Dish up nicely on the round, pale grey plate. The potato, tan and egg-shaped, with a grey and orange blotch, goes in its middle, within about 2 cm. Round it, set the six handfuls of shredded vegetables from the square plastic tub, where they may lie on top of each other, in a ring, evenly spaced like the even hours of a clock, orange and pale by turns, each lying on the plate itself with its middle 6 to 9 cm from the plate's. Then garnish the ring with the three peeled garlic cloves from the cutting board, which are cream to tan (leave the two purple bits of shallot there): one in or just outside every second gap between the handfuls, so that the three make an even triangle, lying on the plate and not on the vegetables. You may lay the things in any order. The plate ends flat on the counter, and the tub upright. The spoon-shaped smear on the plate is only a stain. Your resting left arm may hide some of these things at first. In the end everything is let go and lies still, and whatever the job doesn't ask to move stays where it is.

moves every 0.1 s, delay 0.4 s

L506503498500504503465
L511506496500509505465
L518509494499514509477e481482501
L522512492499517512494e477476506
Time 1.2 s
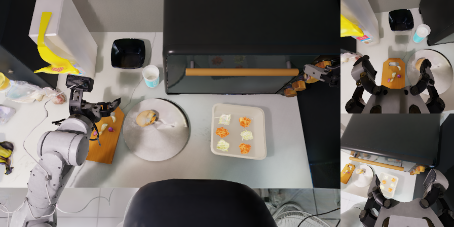C572 R593614325478559578596500526120e635613213 L443674325511560579599499487120e399681223

L522512492498518514500
L523513492496518513500
L523512493493518513500e493478527
L523512493491518514500e495474534
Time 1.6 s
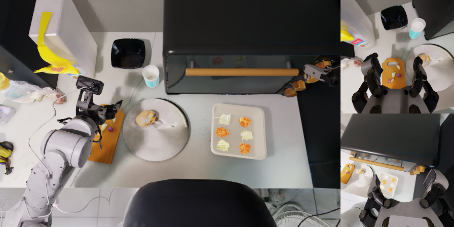C572 R593614325478559578596500526120e635613213 L449676323517562576596508472086e395678224

L520510494490518516500
L523510494487518516500
L525509494484518515500e505446552
L521509496483518517500e507430554
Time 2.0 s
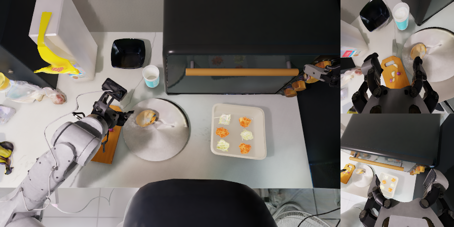C572 R593614325478559578596500526120e635613213 L459682320524573565582521446086e392670232

L516512498482517519500
L518515498480518518500
L514518500484514514500
L508520504490509510500
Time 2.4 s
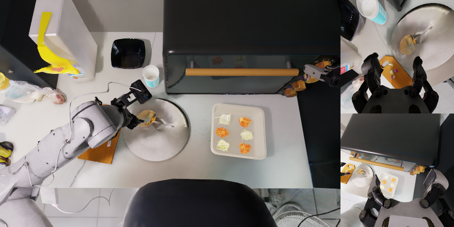C572 R593614325478559578596500526120e635613213 L470688315522590539559520421086e394655250

L503514501495504505500
L500505501
hold
Le500495501
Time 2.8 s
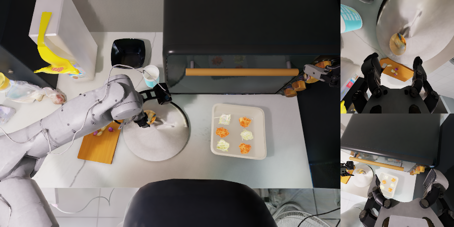C572 R593614325478559578596500526120e635613213 L476695314508599510536507407086e404636267

L500514500
L499527500501498500500
L500533499
L501530499
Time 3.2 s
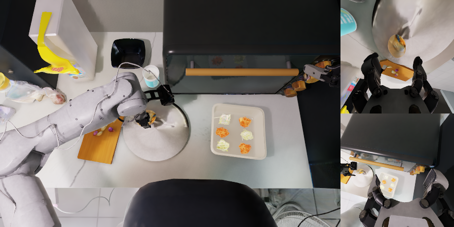C572 R593614325478559578596500526120e635613213 L477698314506600507533505406086e407636269

L501522499e502493502
L501515499e502487503
L498506502501500501460
L499503501500500500460
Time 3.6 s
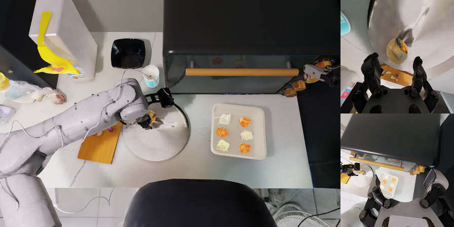C572 R593614325478559578596500526120e635613213 L477707315506599509535506407086e407637269

L500502500500500500460
L500501500500500500460e500492501
L500501500500500500460e500492501
L500501500500500500460
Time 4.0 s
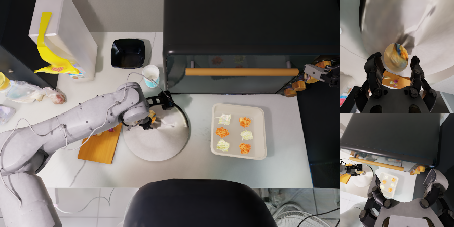C572 R593614325478559578596500526120e635613213 L477712314506600508535506407069e408635269

hold
hold
L503490495500505500490
L507479491500510500490
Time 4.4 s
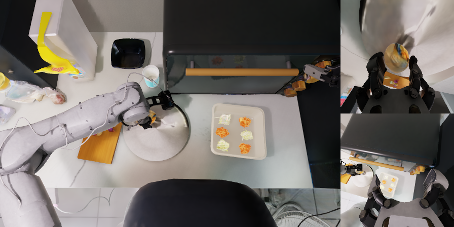C572 R593614325478559578596500526120e635613213 L477712315506599508535506406064e408634270

L517480484500520500490
L524488480501527499490e509482505
L522501481500524499490e511485506
L515508486500519501490
L508511493501511501490
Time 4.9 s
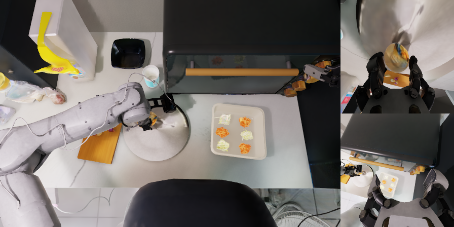C572 R593614325478559578596500526120e635613213 L479708312506600507525505403064e408632270

L505511496500504500490
L501507498500501500514
L501503499500501500514e502492501
L501500500500501500512e502491501
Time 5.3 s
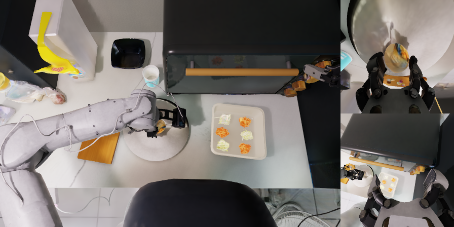C572 R593614325478559578596500526120e635613213 L487709306508600505494505400064e412628272

hold
hold
hold
hold
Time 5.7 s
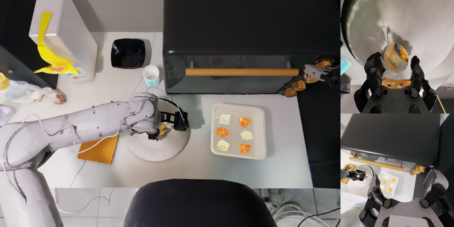C572 R593614325478559578596500526120e635613213 L488712305508600505492505400076e413628273

hold
hold
hold
R491510491497492497491 L490490499500497499500
R482519483494484494491 L480481498500494499500
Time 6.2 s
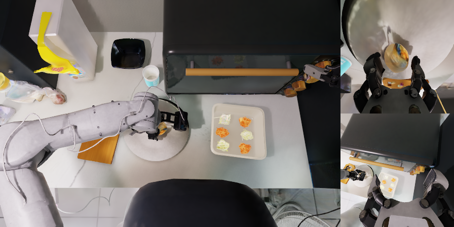C572 R593614325478559578596500526120e635613213 L488712305508600505492506401076e412627272

R471532472491475492480 L459477499500487498500
R464541465488469490484 L445478497500482497500
R462546462487468489476 L435482497501480497500
R462545462487467488484 L435485496501480496500
R462546462486467487476e493476508 L435487495500480496500
R463546462486467487483 L435488495499479497500
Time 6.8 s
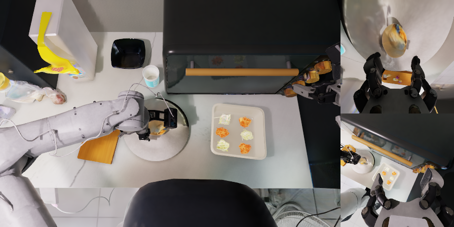C572 R584623316465569564585494553102e636615213 L476705303510599505505505400076e402624265

R470538469489473490482 L434489495499479497500
R477530476491480492490 L434489496500480497500
R487516487495490496495e491480506 L434489495500480497500
R496506496498497498500e493486499 L435488496500479497500
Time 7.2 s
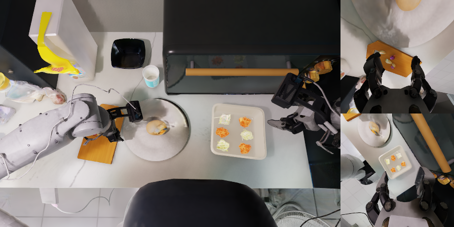C572 R567643297456586525542496591069e633609216 L447699300513599509537503407076e382623242

L446490498500483497500
L458492499501487498500
L478495499501493499500
L493498500
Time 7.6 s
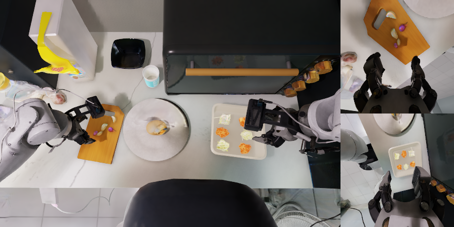C572 R561651291459590511525500597059e630602220 L423695297514598512559501419076e375624224

hold
hold
R500500501e500500500
R500502504502500499500e499498501
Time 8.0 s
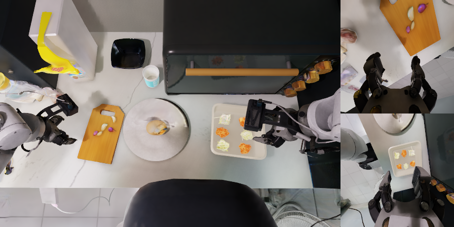C572 R561651291459591510525500597059e630601219 L410693296515598514570500429076e373625214

R500505509504500498500e497495502
R501508512504499496500e495491503
R502510515505499494500e493489505
R502512518507498493500e492487506
R502514519508496492500e490486506
R502516518508494491500e488484508
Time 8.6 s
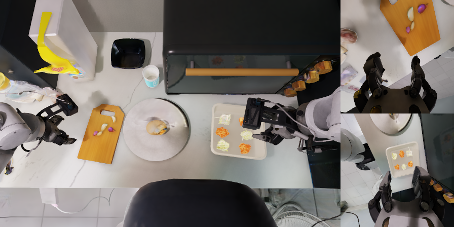C572 R561652295461591515525495597059e628599220 L410693296515598515570500429076e373625214

R501517518508493491500e487483509
R500518517508491491500e485482510
R499519514507488490500e483482511
R498520510506486489500e481482512
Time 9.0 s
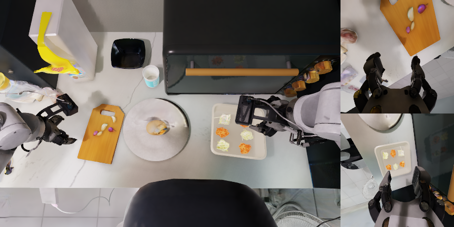C572 R561656302469592524520481596059e625594222 L410693296515598515570500429076e373625214

R497522507505484489500e480482513
R497523502503482489500e479483513
R497525497500481489500e478484513
R498526492498480489500e477485514
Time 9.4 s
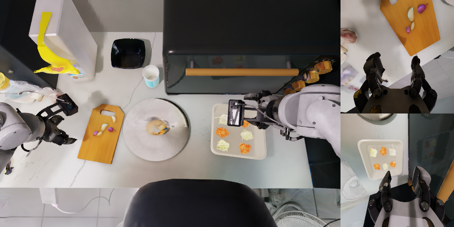C572 R561663310476592532502467594059e618587225 L410693296515598515570500429076e373625214

R500528487496479489500e477487513
R503528482494479489500e477488512
R506527478492480489500e477489512
R508525475491482489500e477491511
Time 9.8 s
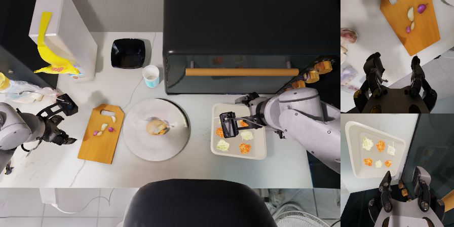C572 R559671311481593532472464589059e610580230 L410693296515598515570500429076e373625214

R511523473490483489500e478492510
R513520473489485490500e480493510
R514517474489487491500e482495509
R514513476490488492500e484496507
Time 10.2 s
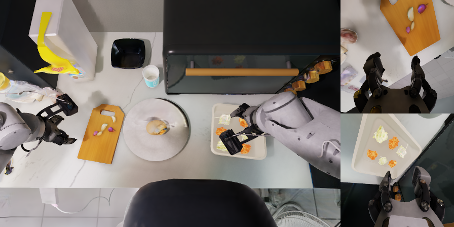C572 R561681304488597520441477578059e600575234 L410693296515598515570500429076e373625214

R514510478491490493500e486497506
R512508482492493494500e488498505
R509506487494495495500e491499505
R506504492497497497500e495500503
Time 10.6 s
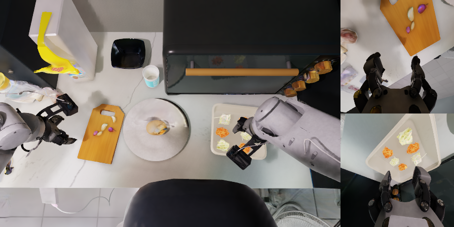C572 R566688294500600505424497565059e592572237 L410693296515598515570500429076e373625214

R502502496e498500501
R500501498
hold
hold
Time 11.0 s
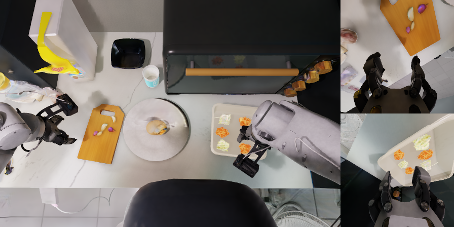C572 R571691288508600496418509557059e588571239 L410693296515598515570500429076e373625214

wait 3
R500514500
R501528499500501501500
R502541495
R503546495e498520532
R502540494e497519528
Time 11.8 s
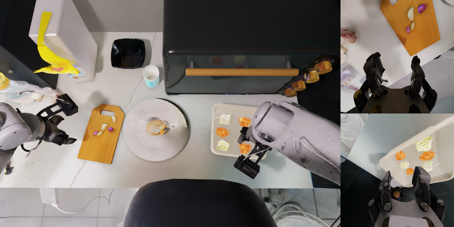C572 R571692287509600496418509556059e587572240 L410693296515598515570500429076e373625214

R504531496
R502521498
R501514498
R501508500500500500495
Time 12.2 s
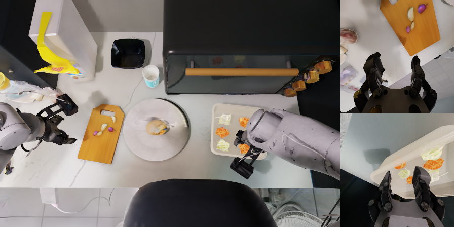C572 R572707287507600496418508557059e587578249 L410693296515598515570500429076e373625214

R501504500501500500495
R501502501501501500494
R500501499500501500494
R500501500500500500494
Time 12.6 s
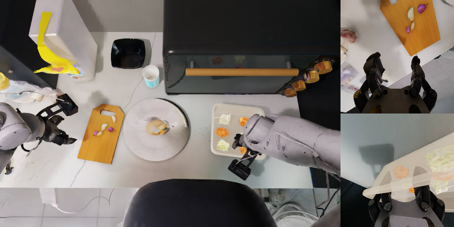C572 R573715286508600495418509557059e587582255 L410693296515598515570500429076e373625214

R500501500500500500494
R500501500500500500494
R500500500500500500494
R500500500500500500494
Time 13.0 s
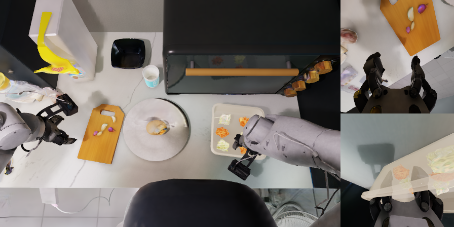C572 R573715286508600496418509557050e587583255 L410693296515598515570500429076e373625214

R500500500500500500494
R500500500500500500494
R500500500500500500495
R498486501500500500507
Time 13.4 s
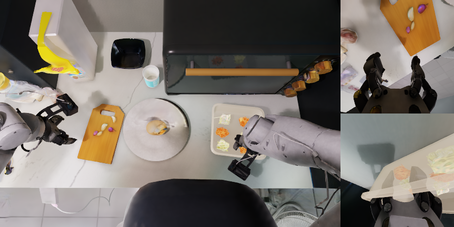C572 R573715286508600496418509557043e587583256 L410693296515598515570500429076e373625214

R497471501
R485454504500498501500
R476444504500496502500
R459451507502493503500
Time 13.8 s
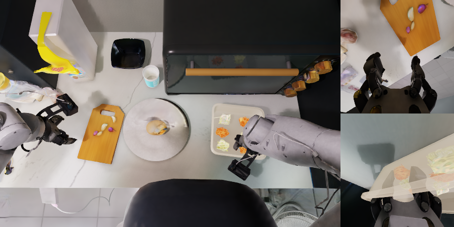C572 R573715286508600496418509557041e587582254 L410693296515598515570500429076e373625214

R447463507502491504500
R437482505500489504500e466492501
R434494506500489504500e461498511
R434504503499488504500
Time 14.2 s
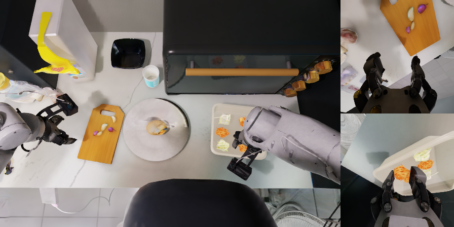C572 R565697286506600494416508554041e584574245 L410693296515598515570500429076e373625214

R434507503499488505500
R433509502499489506500
R432510502499489506500
R434514502499489505500e462518520
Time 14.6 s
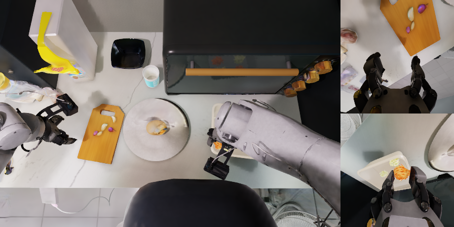C572 R540690287500600495409502542041e573571245 L410693296515598515570500429076e373625214

R434518501498489505500e462523522
R442527500499490504500
R449535499499492504500
R467536497499495502500e486535526
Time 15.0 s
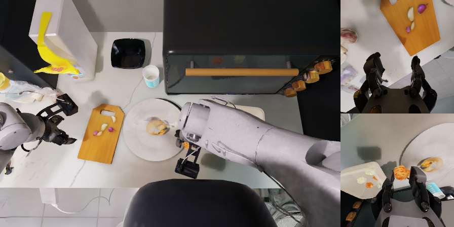C572 R513694287493600493404495527041e560577252 L410693296515598515570500429076e373625214

R480533497499497501500e497532524
R489523496
R495516497
R498509499500499500514
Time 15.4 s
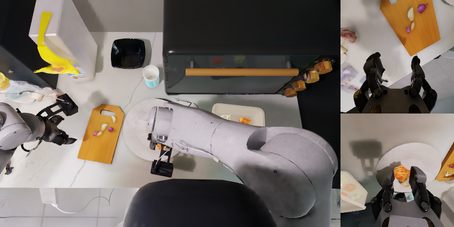C572 R491705287489599491402490515041e547587260 L410693296515598515570500429076e373625214

R500505500500500500512e509510509
R500502500500500500507e510508508
R498501499
hold
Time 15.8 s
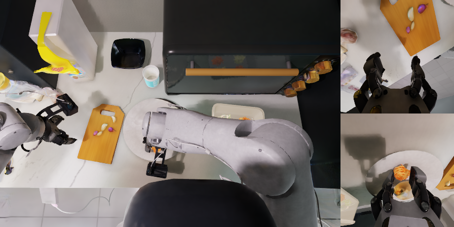C572 R487713286488599490401490513043e546595266 L410693296515598515570500429076e373625214

hold
hold
hold
R504485501
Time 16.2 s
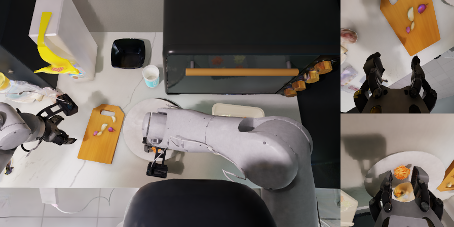C572 R487714286488599490401490513053e548597268 L410693296515598515570500429076e373625214

R508471502
R525459509503500498506
R541456513504499496506
R555463516505500495500
R562473517505500495500
R566482515505500495500e523475475
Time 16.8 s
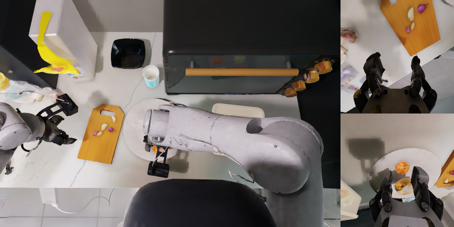C572 R490707286489599489401491513054e552593266 L410693296515598515570500429076e373625214

R566486515505500495500e519478475
R570488516505500493500
R568489516505500494500
R567490514505500495500
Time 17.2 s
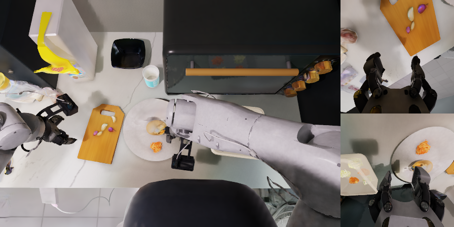C572 R512694293496600495401496511058e564582259 L410693296515598515570500429076e373625214

R567491514504501495500
R567494514504501494500
R566497514505500494500
R551506510504500496500
